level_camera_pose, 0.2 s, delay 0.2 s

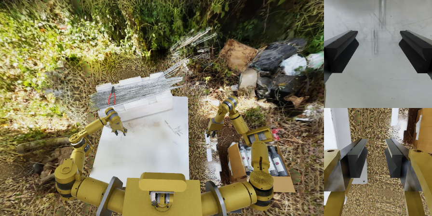R 352 1263 566, 0 100 0, 100 0 -3, 25. L -364 1420 650, 1 100 0, 100 -1 -6, 57. Camera 1462, -1 84 54, 100 1 0
R588816392500600500600500497025 L409855413501600500600499494057

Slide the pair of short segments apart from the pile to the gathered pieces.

R588816392500600500600500497026 L432846420518597515595486471058
